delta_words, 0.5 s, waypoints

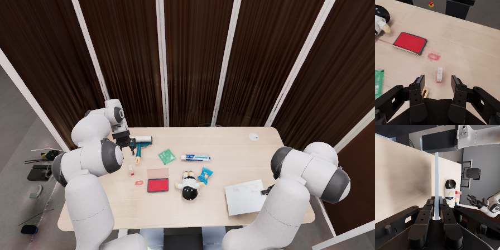R 446 1013 438, -91 41 -5, -41 -91 -2, 7. L -321 988 645, 22 81 -54, -92 -1 -39, 49. Camera 1128, 2 74 67, 100 -3 0

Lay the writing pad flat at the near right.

R left 1 up 1 near 1 tipaway 0 close 7 L left 9 down 10 away 4 tipaway 1 cw 1 open 1
